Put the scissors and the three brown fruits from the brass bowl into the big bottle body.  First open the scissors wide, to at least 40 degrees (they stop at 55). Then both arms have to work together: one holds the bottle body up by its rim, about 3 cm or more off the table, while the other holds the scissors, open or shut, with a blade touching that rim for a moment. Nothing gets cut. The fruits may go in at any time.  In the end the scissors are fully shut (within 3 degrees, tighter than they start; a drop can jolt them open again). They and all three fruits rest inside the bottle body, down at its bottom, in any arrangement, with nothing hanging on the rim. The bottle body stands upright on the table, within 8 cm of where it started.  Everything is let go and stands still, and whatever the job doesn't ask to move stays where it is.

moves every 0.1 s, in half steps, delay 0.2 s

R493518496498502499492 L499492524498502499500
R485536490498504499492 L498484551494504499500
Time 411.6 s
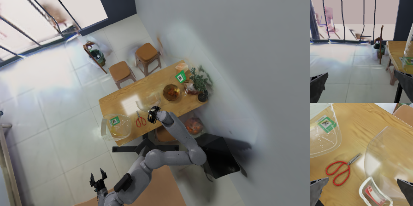C579 R490768278449583522539499592082e571715203 L368799153451526583586499551083e463751066

R470564480495506497480 L500464595493510501500
R461582475494508494484e496492529 L499454622491514500500
R456590468491506495475e491486543 L489452637491516500500
R461598463490506493483 L479460638491516500500
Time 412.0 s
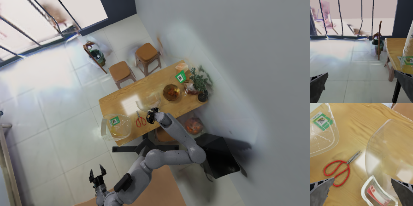C579 R486777277451584524543499590064e571717205 L367796165454533583587500548083e456755066

R459596467490510493477 L484450641493516501500
R456590468488512493485 L495440642492516503500
R456584472487516491482e472512587 L507430637492516503500
R456582477488518489489e460512597 L514426632493514501500
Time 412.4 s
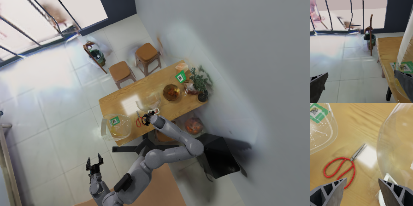C579 R479796272458588523551502586034e568717216 L364790191463541583591502540083e430771073

R458586476482520486487 L511436625491516500500
R461584479481524485492 L507446624489518499500
R460578486482528483493 L510460609484518501500e318416578
R460576486478530482500 L512478592476520503500e334390575
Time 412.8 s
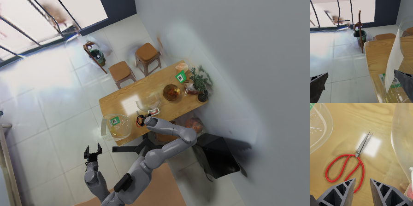C579 R472812269469593521566505575015e560721233 L367779216473549583595502530083e404780095

R461574488479532480500 L518490577474524502492
R461574493479534480500 L525496568475524500492
R463572492479532480500 L535504557473526499490
R467570494481530481500 L538506552470526500494e435378581
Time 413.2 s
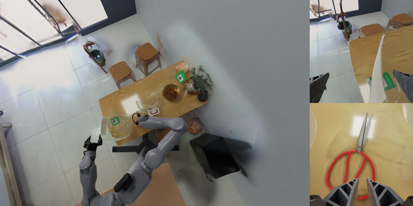C579 R465827267485598512584506554009e544727251 L373776234487562577599502515078e375763111

R476562494485522485492 L518502530481516501500e459410548
R485556494490516488492 L496494512495504504500
R498548495495508493500 L496500500
R505544496
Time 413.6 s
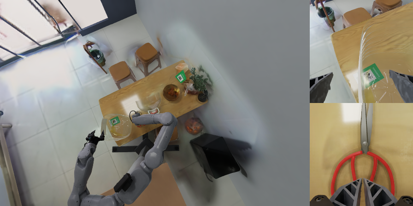C579 R460839266498600501593502536001e528732261 L379777242498573568600502500070e365745123

R506526497 Le493472496
R504512497 Le493472496
L496500498
L500500500
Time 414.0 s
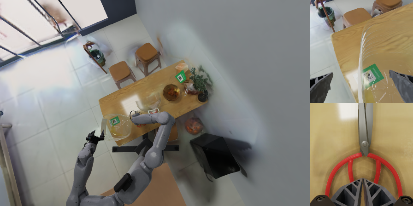C579 R460846266500600500594500534000e524735262 L379777242498573568600502500070e364743123

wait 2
R503502499
R503504499
R504506502
R504508502
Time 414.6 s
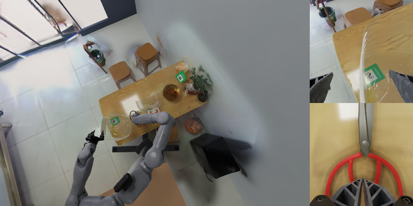C579 R460846266500600500594500534000e523735262 L379777242498573568600503500070e363741123

R502506501
R503504499
R500504500
R500506500
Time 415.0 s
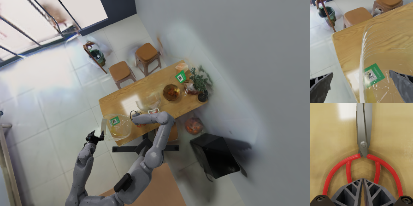C579 R460847266500600500594500534000e523736262 L379777242498573568600503500070e363741123

R500506500
R503506499
R502506501
R500506500
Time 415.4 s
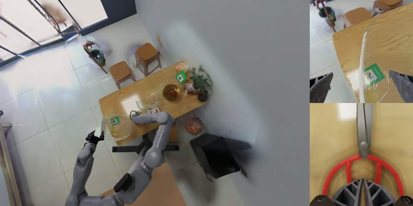C579 R460848266500600500594500534000e523736262 L379777242498573568600503500070e363741123

R500504500
R501504498
R502504501
R500504500
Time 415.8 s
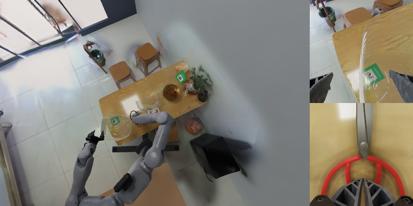C579 R460849266500600500594500534000e522736262 L379777242498573568600503500070e363741123

R500504500
hold
R503504499
R500500500
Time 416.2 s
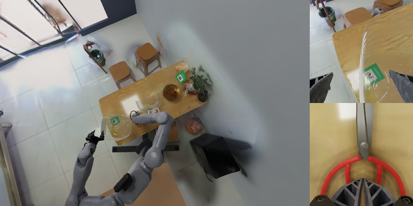C579 R460850266500600500594500534000e522737263 L379777242498573568600502500070e363741123

hold
R500498500
R501496498
hold
R500496500500500500517
R499496502500500500517
R501496503500492500524
R503496504500482500513
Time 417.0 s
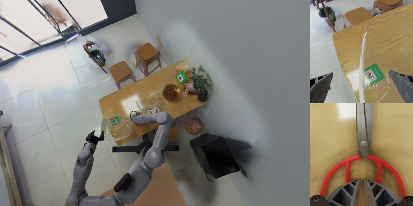C579 R460850266500600499594500534010e522736263 L379777242498573568600502500070e363741123

R504498505500478500518
R505498503500478500513
R507498504500478500519
R507498504500478500513
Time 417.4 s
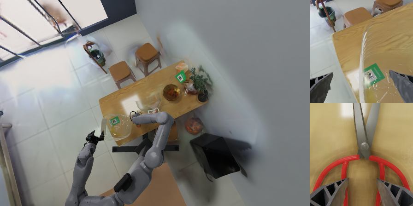C579 R461849266500600499589500546036e522736263 L379777242498573568600502500070e363741123

R504498502500488500507
hold
R500488500
R500476500
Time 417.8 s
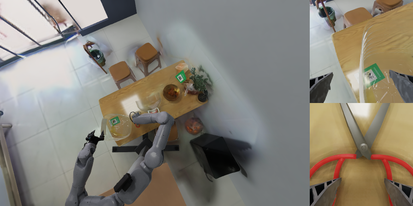C579 R461849266501600499583500556051e523736262 L379777242498573568600502500070e363741123

R499480502499500502532
R498486504501500503532
R499494502502500501519
R497496501
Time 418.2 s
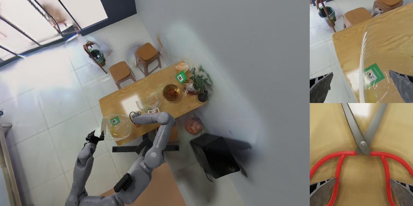C579 R462847266501600499583500556072e524735262 L379777242498573568600502500070e363741123

R497496501
R497496501
R497496501
R496496503
R496496503
R496496503
R496496503
R496496503
R499498502
hold
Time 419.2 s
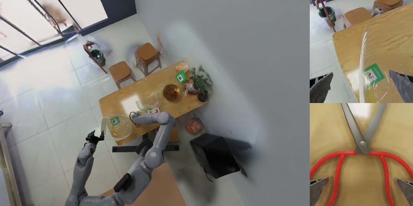C579 R462846266500600500583500556082e524734262 L379777242498573568600502500070e363741123

hold
R501502498
R501504498
R502506496499502502500
R503508495
R505508496
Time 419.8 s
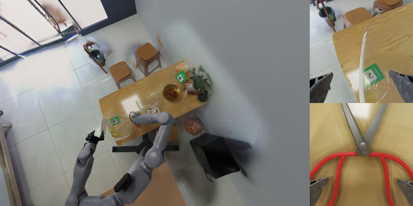C579 R461846266500600500583500556082e524734262 L379777242498573568600502500070e363741123

R504508497
R504508497
R503508499
R503508499
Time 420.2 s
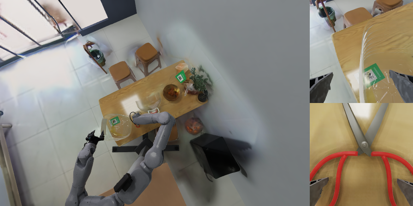C579 R461847266499600500583501555082e524735262 L379777242498573568600502500070e363741123

R503510499
R504508497
R505508498
R504510497
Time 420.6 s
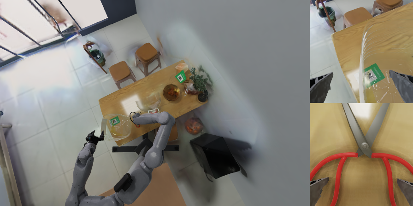C579 R461848266499600500583501555082e524735262 L379777242498573568600502500070e363741123

R504510497
R504506497499500497460
R503504499499500497460
R503504499500500500460
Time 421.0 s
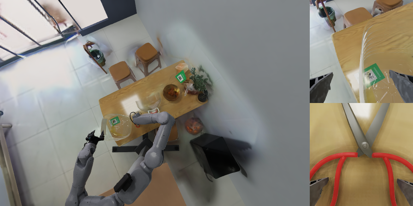C579 R461849266499600500583501555076e524735262 L379777242498573568600502500070e363741123

R504502500500500500460
R505502498500500500463
R505504498499500497468
R504504497499500497468
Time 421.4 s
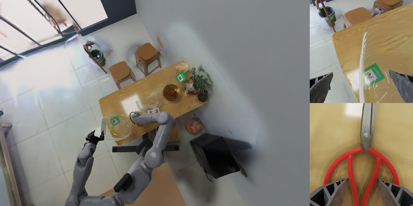C579 R461849266499600500583501555033e523735262 L379777242498573568600502500070e363741123

R504502497500500500468
R500500500
hold
hold
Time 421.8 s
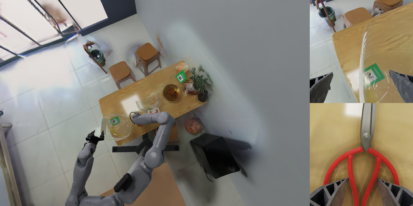C579 R461849266499600500583501555033e523735262 L379777242498573568600502500070e363741123

hold
R499488497500496500490 L501508507500498500495
R497476496500492500490 L500518513500498500495
R490452497499480502490 L505534525500496500487
R484432501499472502490 L504542531500494500490e498490530
R478416511498458504490 L509548534498494499485e497488535
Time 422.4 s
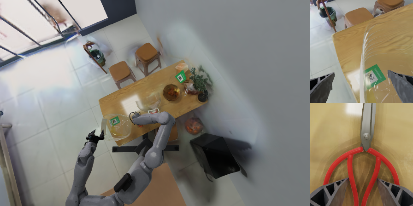C579 R461846265500600499580501560033e524734262 L378779244497573569600503502064e364742125

R474408520498446504490 L500544534497494501489
R474404524497444505490 L503530524500498500474
R474402524497446505490 L503518511500498500479
R478396525500458504490 L503506504500500500469e495482504
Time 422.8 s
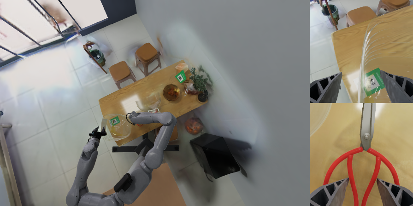C579 R458830266501600496556503583033e527728262 L379787250494573568600502506043e364742131

R480378530504460505490e457332495 L502502501500500500479e494474503
R481350535510468507490e475326475 L496498498499500502482
R490330540511474508490e490324454 L496500498499500502493
R495318543513482509490e505332435
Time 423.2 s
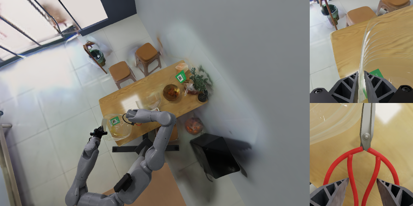C579 R454816267499600492533508594033e524713262 L380789251494573568600502506005e363740132

R497316539515488510490e513348421
R493332535515490510490 Le496482503
R490358528514488507490 Le496478503
R486398518508480502490e484432449 L498484499
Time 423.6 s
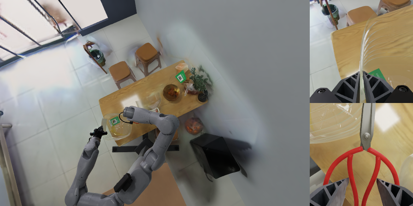C579 R453786271494600496522506597033e523687253 L380789251494573568600502506003e363739132

R483420516508472497490e462440460 L500470500
R477454510507460488490 L499454502
R468476506505452482490 L501450503
R478494502502470488490 L501450503
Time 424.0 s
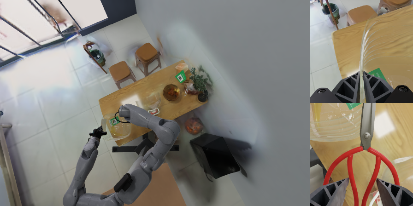C579 R450767274494600499504501600032e520674243 L379786251494574567600502507003e363735132

R494500503501492494490e454472476 L501450503e496464503
Re474478477 L501466503e497470501
R503498506 L499482502
hold
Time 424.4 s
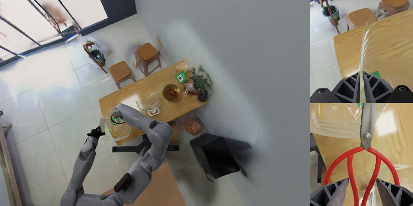C579 R447765274500600499487501599032e509669241 L379778251494573568600502507003e362731132

hold
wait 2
R502504501
R502508501
R501518498
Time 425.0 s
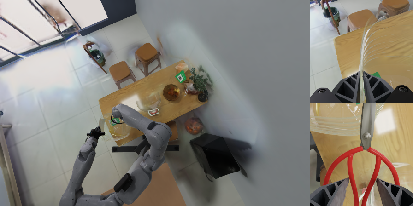C579 R447765274501600500487500599032e507668239 L380777251494573568600503506003e362730132

R502526496e479492493
R503526495e474488489
R507520499
R504514497
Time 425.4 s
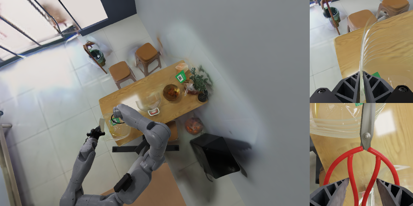C579 R446768274500600500487500599032e506668239 L380776251494573568600503506003e362730132

R504512497
R502508496e489494494
R502506496e490494493
R504504497
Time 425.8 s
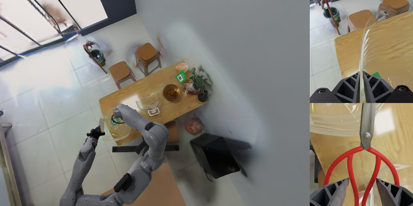C579 R446770275500600500487500599032e504667239 L380776251494573568600503506003e362730132

R504504497
R504504497
R504504497
R504504497
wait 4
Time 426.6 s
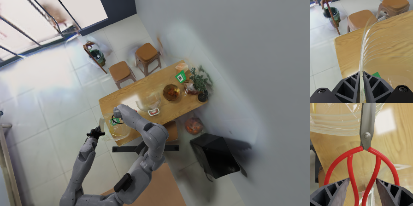C579 R447770274501600500487500599031e503666238 L380776251494573568600503506003e362730132

hold
hold
hold
L500510500
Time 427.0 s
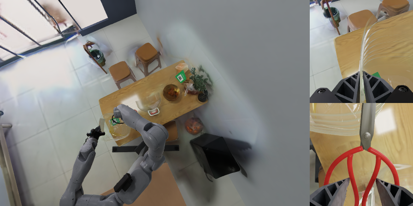C579 R447770274501600500487500599031e503666238 L380776251494573568600503506003e362730132

L499522502
L500542500
L499556497
Re489492490 L500554496
